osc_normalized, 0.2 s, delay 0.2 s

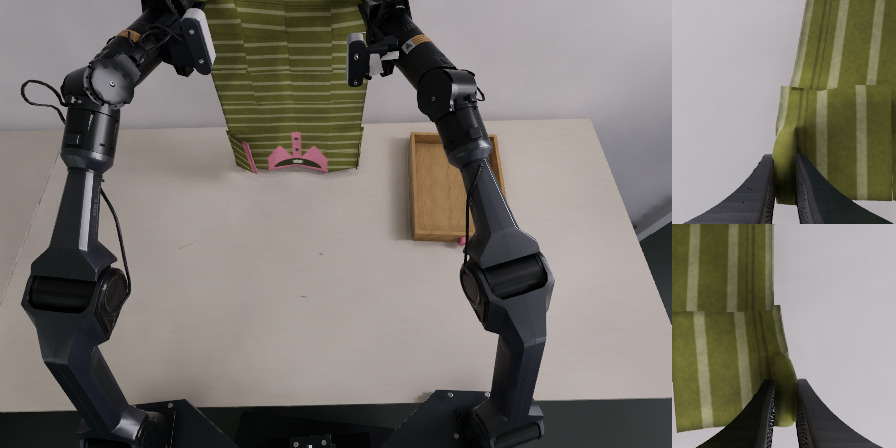R 595 -100 464, 90 42 -3, 3 0 100, 12. L 589 164 479, 92 -38 -10, -11 0 -99, 12. Camera -13 -45 887, 46 0 -89, -2 -100 -1

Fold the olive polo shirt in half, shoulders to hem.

[0.004, -0.001, -0.006, -0.002, -0.008, 0.001, 1.00, 0.002, -0.002, 0.003, -0.003, -0.004, -0.010, 1.00]
